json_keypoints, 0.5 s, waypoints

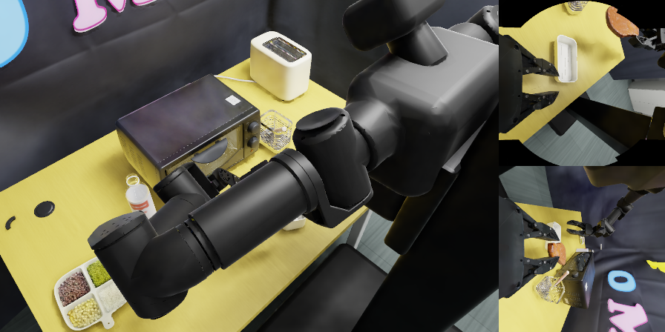R 192 -140 181, 39 89 -22, 92 -40 -1, 40. L 157 149 84, -34 -57 -75, -86 52 0, 40. Camera -193 561 927, 48 -44 -76, -68 -74 0
{"right": {"points": [144.9, -247.3, 207.5, 164.0, -127.8, 181.4, 219.4, -152.1, 181.0]}, "left": {"points": [197.7, 216.8, 173.9, 130.8, 164.2, 84.2, 182.2, 133.1, 84.2]}}

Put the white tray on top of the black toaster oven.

{"right": {"points": [144.9, -247.2, 207.5, 182.5, -135.9, 181.2, 200.8, -144.0, 181.0]}, "left": {"points": [191.7, 202.0, 169.2, 124.6, 144.6, 82.7, 176.3, 114.9, 82.9]}}
